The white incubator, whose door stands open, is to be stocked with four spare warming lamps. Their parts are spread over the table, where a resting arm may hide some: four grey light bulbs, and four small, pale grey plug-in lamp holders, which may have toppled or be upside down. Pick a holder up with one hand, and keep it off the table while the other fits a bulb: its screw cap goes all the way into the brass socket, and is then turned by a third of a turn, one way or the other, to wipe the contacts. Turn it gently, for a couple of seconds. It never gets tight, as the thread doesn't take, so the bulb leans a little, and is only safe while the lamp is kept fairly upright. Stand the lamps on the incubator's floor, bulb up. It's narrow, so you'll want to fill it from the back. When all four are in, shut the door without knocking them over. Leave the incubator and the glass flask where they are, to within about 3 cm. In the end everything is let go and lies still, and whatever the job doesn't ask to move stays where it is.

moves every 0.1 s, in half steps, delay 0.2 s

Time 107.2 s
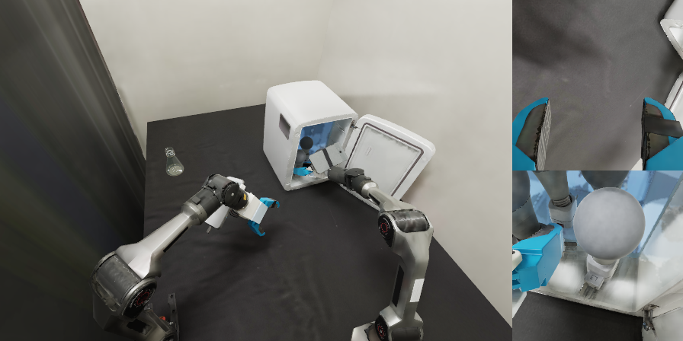C547 R551699440457552574586499551040 L516677361538586533546451574085

R519506508503504498490
R516508504501504497517
R521510504498506497517
R520512502498506497514
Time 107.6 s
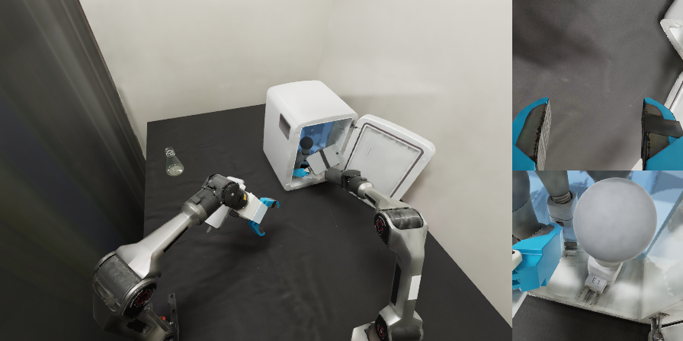C547 R550701442457552574586499551040 L516677361538586533546451574085

R520512502498506497500
R521510504500506496500
R521510504498506497500
R534504471
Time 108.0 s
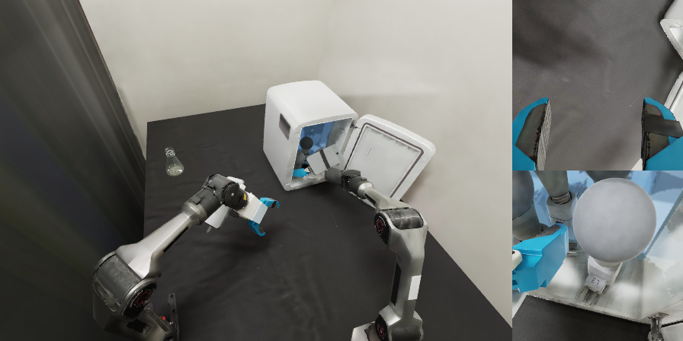C547 R550701442457552574586499551055 L516677361538586533546451574085

R544494437
R556482411
R557472401501500502500
R558470386501494497500
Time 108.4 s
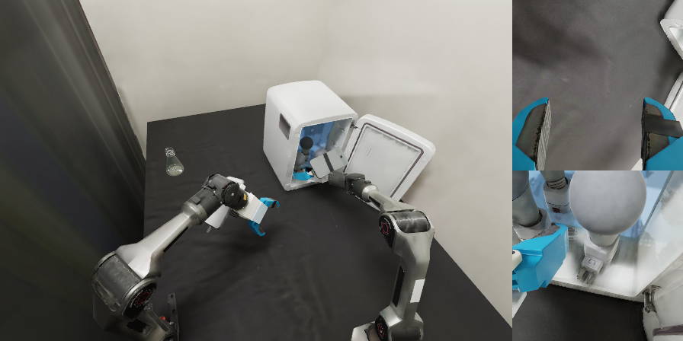C547 R556702436460554574587498549055 L516677361538586533546451574085

R559474376502490492500
R571494369504480463500
R582518367504470437500
R600532379505464415500
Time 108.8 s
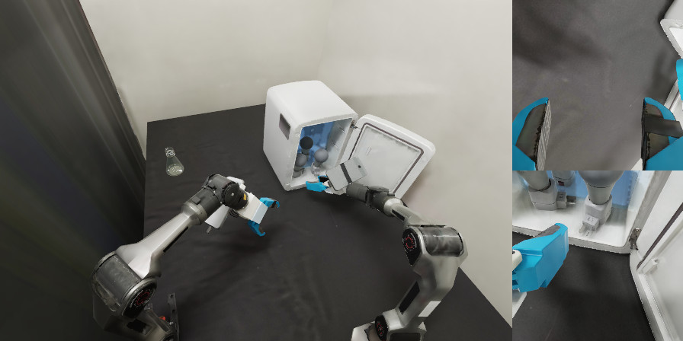C547 R567698417462556574587496549055 L516677361538586533546451574085

R623540394504464405500
R645532416505472404500
R661522430506478405500
R666504443508484409500
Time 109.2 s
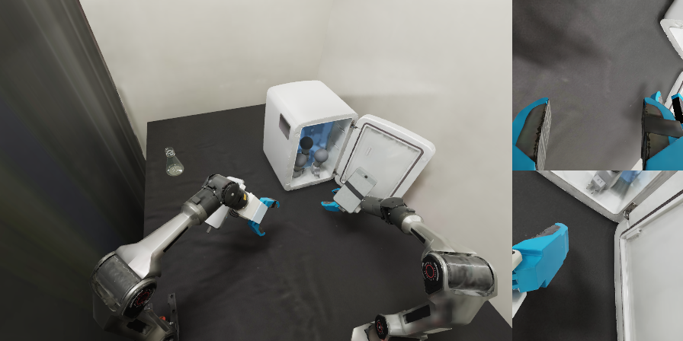C547 R579701400471566569569465563055 L516677361538586533546451574085

R668490453510486412500
R667470463514486415500
R663456468517486415500
R642442476521482418460
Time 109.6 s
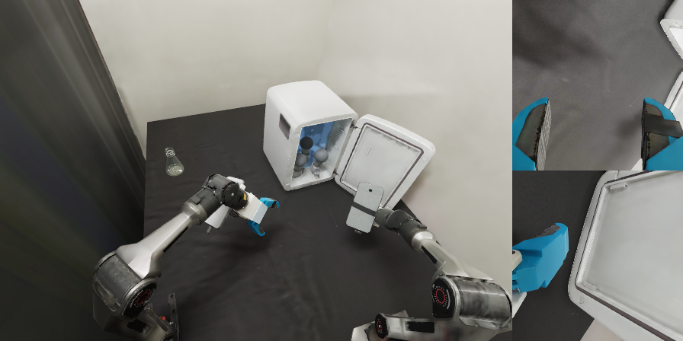C547 R608703388502571570531433567055 L516677361538586533546451574085

R622436483522478419460
R588446492520478437460
R544464499516476460479
R517476501516470472500
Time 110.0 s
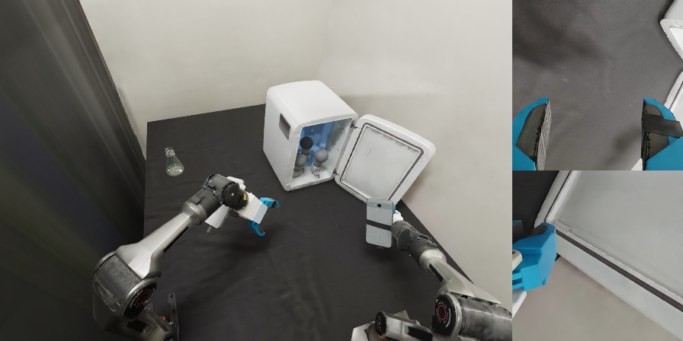C547 R632696383525558577494421561012 L516677361538586533546451574085

R489498497515462486500
R470518492513456499500
R471522490512456516500
R481514488515460528500
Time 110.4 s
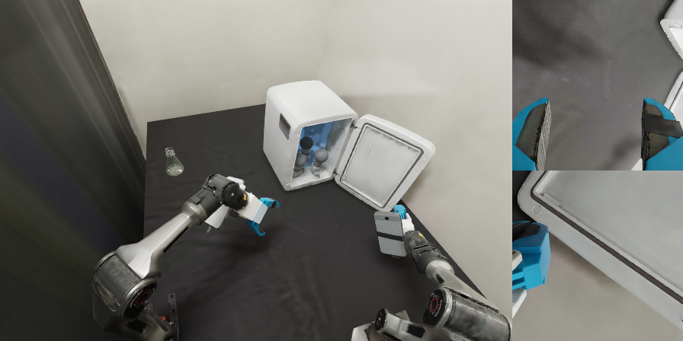C547 R638692382522547585473419552000 L516677361538586533546451574085

R514498473518468534500
R545480462521474532500
R535480470516482519500
R510486485511488510500
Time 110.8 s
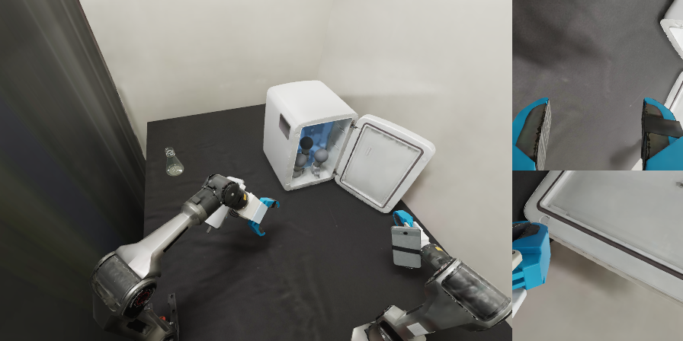C547 R640695378500541591477411540000 L516677361538586533546451574085

R492494498505492504500
R489496502504496502500
R496496500
hold
